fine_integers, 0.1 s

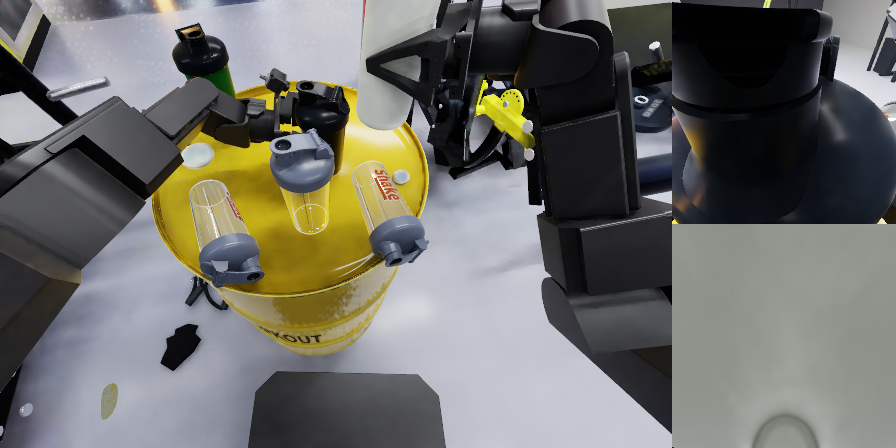R 561 -19 315, 31 93 -21, 95 -31 0, 72. L 656 62 105, 6 -98 -18, -100 -6 2, 81. Base. Camera 218 29 501, 51 2 -86, 2 -100 -1
56082,-1942,31475,-16184,-11695,-13080,7172,65575,6221,10506,13959,-12913,11458,8134,0,0,0

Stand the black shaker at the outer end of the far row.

56094,-1951,31480,-16188,-11691,-13097,6735,68014,5920,11463,15069,-12650,12059,7627,0,0,-6
